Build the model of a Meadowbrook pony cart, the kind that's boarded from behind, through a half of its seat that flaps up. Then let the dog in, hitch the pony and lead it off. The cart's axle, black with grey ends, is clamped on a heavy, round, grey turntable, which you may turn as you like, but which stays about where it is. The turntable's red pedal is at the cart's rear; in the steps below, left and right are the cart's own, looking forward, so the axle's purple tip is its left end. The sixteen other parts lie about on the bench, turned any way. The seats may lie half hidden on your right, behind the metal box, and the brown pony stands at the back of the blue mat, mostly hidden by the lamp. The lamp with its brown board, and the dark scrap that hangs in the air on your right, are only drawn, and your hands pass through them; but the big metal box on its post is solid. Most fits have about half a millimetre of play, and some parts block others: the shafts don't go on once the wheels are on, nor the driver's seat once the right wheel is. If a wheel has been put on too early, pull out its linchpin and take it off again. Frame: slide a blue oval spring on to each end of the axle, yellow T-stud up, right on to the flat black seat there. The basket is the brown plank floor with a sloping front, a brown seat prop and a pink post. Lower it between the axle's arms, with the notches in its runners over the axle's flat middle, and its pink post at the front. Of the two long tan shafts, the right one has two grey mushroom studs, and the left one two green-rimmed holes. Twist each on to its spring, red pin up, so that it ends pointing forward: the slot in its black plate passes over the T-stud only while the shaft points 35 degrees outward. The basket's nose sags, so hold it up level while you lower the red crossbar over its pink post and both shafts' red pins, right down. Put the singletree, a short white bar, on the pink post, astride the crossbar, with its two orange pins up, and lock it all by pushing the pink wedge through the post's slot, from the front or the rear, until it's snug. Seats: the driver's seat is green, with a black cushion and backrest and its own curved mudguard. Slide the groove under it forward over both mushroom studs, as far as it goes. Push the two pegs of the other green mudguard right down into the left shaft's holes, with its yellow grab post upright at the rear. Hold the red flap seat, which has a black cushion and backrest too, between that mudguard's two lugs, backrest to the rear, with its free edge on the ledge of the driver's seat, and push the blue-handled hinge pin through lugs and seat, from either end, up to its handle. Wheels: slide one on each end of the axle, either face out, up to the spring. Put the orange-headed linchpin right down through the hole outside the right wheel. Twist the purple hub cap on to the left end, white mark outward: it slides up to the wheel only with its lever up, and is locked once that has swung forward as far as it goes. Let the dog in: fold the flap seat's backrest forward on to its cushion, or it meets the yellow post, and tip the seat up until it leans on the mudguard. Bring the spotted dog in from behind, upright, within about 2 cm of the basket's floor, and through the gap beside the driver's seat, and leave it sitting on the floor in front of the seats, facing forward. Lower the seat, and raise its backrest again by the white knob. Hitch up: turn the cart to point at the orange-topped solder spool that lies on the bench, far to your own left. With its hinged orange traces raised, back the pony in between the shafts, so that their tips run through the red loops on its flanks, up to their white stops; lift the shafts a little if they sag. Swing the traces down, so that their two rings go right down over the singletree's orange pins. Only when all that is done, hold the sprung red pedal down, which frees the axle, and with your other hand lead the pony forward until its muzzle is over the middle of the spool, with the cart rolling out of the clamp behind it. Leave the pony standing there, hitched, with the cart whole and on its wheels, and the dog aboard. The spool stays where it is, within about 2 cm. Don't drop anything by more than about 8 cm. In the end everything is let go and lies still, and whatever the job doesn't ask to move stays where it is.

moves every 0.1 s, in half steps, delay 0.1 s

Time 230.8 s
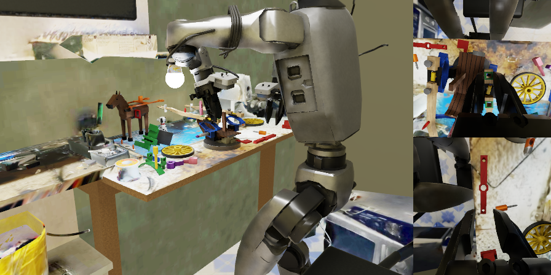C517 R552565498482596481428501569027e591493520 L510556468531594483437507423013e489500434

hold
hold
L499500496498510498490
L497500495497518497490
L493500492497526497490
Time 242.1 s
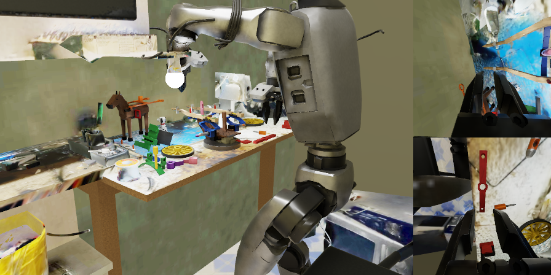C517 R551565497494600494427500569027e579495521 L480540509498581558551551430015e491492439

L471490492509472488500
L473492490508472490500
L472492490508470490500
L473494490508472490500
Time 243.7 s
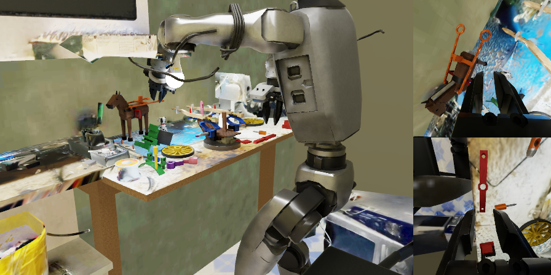C517 R551565497494600493427500569027e579495521 L464546496479579558592537483015e489498430

L488502479504478491500
L490502481504480491500
L492502480506482493500
L492504480506482493500
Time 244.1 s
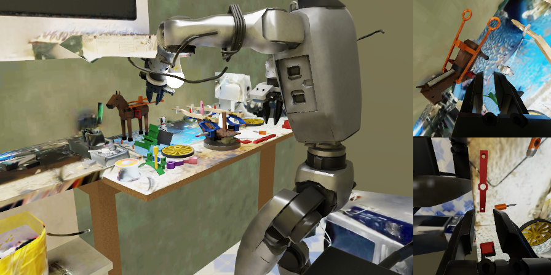C517 R551565497494600493427500569027e579495521 L462548491475579556595532497015e489499427

L492506478504480491500
L494504480504480491500
Re496490499 L492504478504480491500
Re496490499 L491506476504480491500
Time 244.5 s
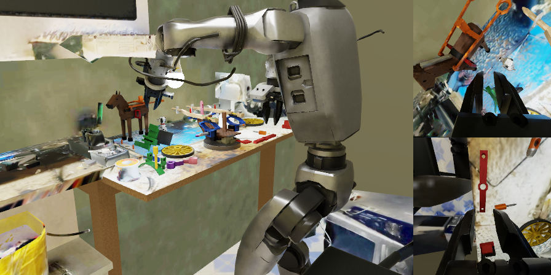C517 R551565497494600493427500569027e579495521 L461551487473580553596527507015e489500425

L492506478506480491500
L492506478506478491500
L492504478506480491500
L492504480504480491500
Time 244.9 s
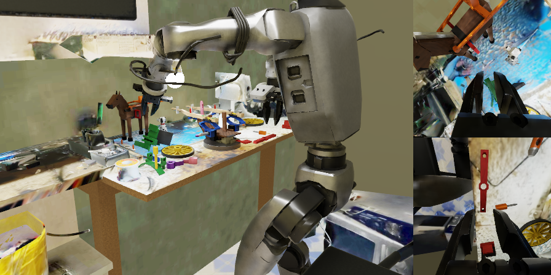C517 R551565497494600493427501569027e578494521 L459555481471582550595521522015e489501422

L491504477504480491500
L491506477504478491500
L489506475504478491500
L489506475504478491500
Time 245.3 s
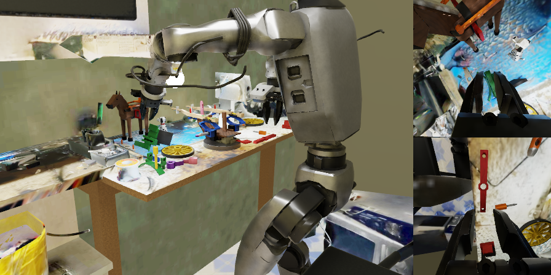C517 R551565497494600493427500569027e578494521 L459557477470583546593515533015e489502420

L487506475504478491500
L489506477504478493500
L490500488505486495500
L490498488505486495500
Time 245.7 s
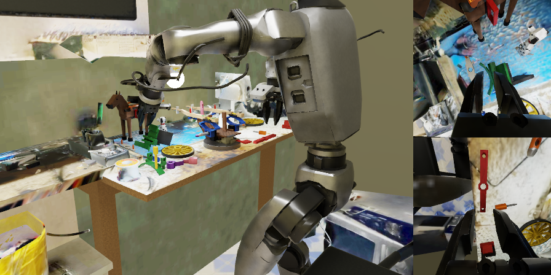C517 R551565497494600493427500569027e578494521 L458560472469585543589510543015e489503418

L489500485505486495500
L489502483505484495500
L489500485505486497500
L488498487505486497500
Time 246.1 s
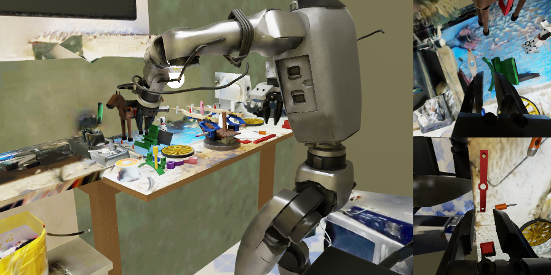C517 R551565497494600493427500569027e578494521 L457562469469586541586507550015e490504417

L490498490505488497500
L491498492505490497500
L491498492503490497500
L491498492502490498500
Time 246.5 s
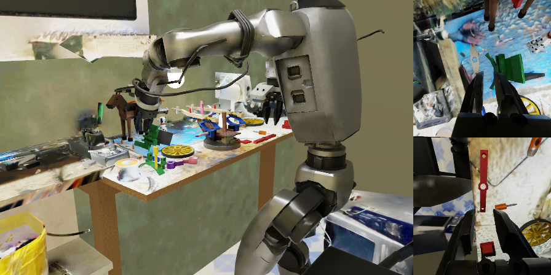C517 R551565497494600493427500569027e578494521 L456563467469586540584505555015e490505416

L492498490502490498500
L493498492505492497500
L491496494504492499500e504510493
L491496494504494499500e504512493
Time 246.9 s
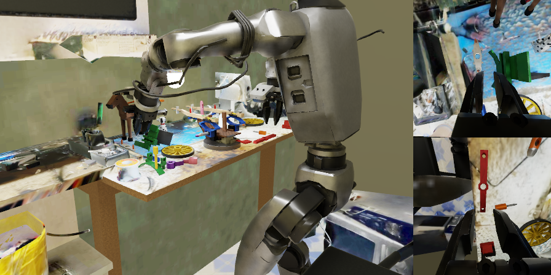C517 R551565497494600493427500569027e578494521 L456565465469587538580503560015e490505415

L493492496504494501500
L490488498504496501500
L492492498502496498500
L493496494502494498500
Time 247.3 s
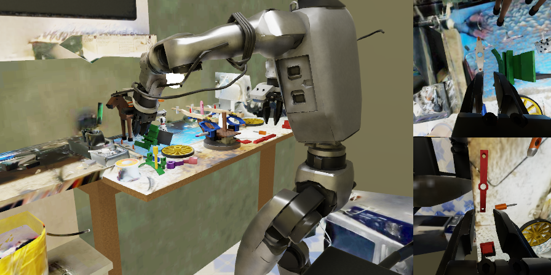C517 R551565497494600493427500569027e578494521 L455565464468587537579502562015e490507415

L493496494502494498500
L494494499504494499500
L493494496504494499500
L493496494504494499500
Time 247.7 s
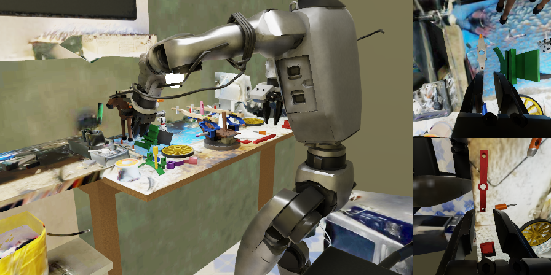C517 R551565497494600493427500569027e578494521 L455566463469588536577501564015e491507415

L493496494502494498500
Re496490499 L493494496
Re496490499 L494494499e503508497
R504502499 L495492503e503508497
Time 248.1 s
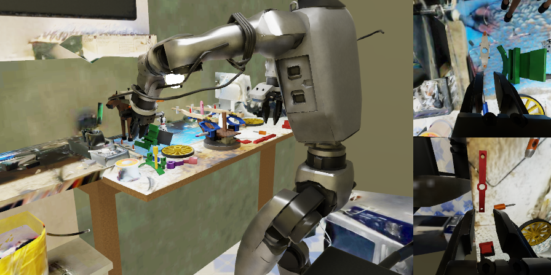C517 R551564497493600494427499568027e578493521 L455566462469588536575500566015e491507414

R507504497 L493490503
R504502499 L491488502
L496492501
L494494501
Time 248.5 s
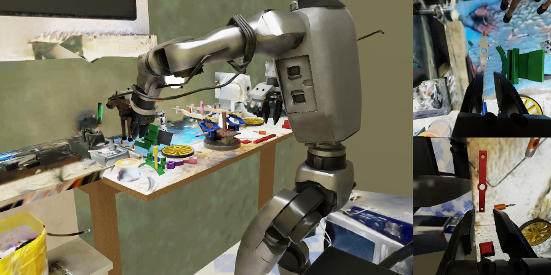C517 R551564497494600494427500569027e577493521 L455566462469588536575499566015e491508414

L496494501
L494492501
L496492501
L496492501
L496492501
L496492501
L494492501
L494492501
R500508500 L494492501
R498514500 L496492501
R496518499 L496492501
R493518503 L496492501
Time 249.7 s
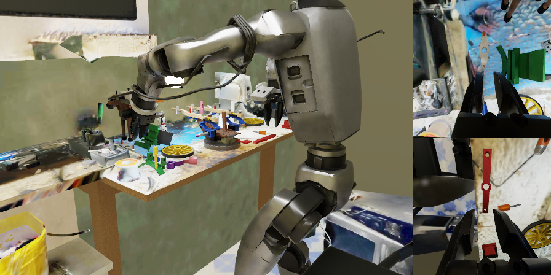C517 R552566496495600492428502569027e577494521 L455566462469588536575499566015e491508414

R495516503 L494492501
R495514503 L494492501
R493512503 L496494501
R493512503 L496494501
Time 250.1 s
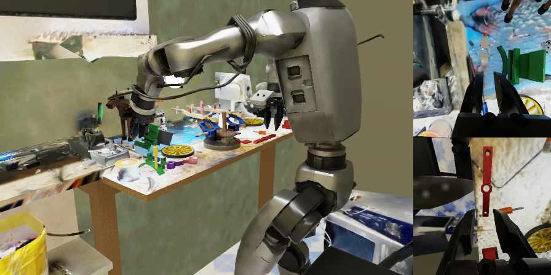C517 R552569496495600492428502569027e576496521 L455566462469588536575499566015e491508414

R495510503 L496494501
R495510503 L496494501
R495512503 L496494501
R495512503 L496494501
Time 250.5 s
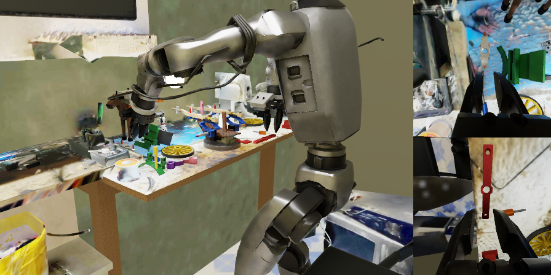C517 R552571496495600492428502569027e576497521 L455566462469588536575499566015e491508414

R495512503 L496494501
R495510503 L496494501
R494512501 L496496501
R496512501 L498496502
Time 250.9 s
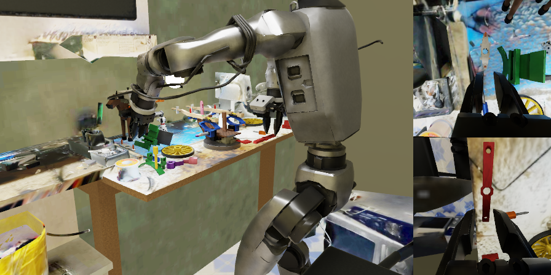C517 R552573496495600493428502569027e576499521 L454566462469588536575500566015e491508414

R496510501
R495506503
R495504503
R495502503
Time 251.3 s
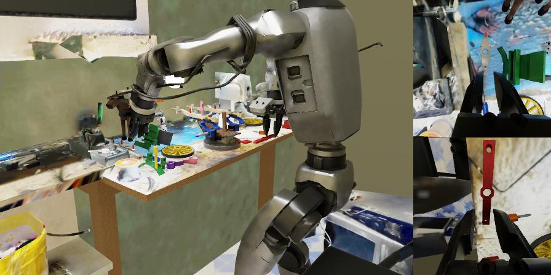C517 R551574496495600493428501569027e575500521 L454565462469588536575500566015e491508414

R496500501
hold
hold
R498500502502498502473
